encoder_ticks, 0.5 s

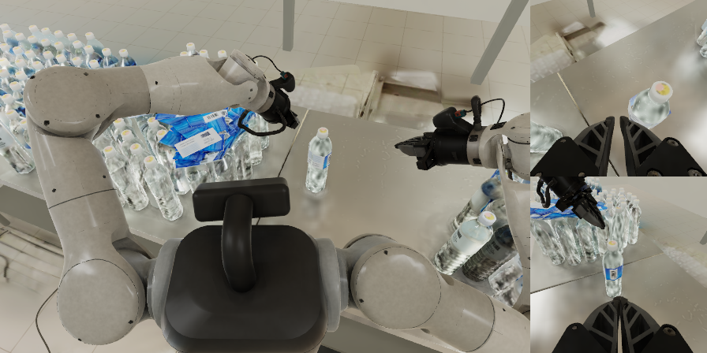R joints -139 -30 171 -118 46 49 71, 317 -342 302, 59 58 -56, 70 -72 0, 0. L joints 140 74 -147 -91 -127 33 -2, 476 -118 259, 32 -56 -76, -87 -50 1, 7. Camera -188 -31 844, 63 0 -77, -4 -100 -3
462,1709,3997,705,2572,2609,2859,0,3640,2895,377,1014,606,2427,2024,7

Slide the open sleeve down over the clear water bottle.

done
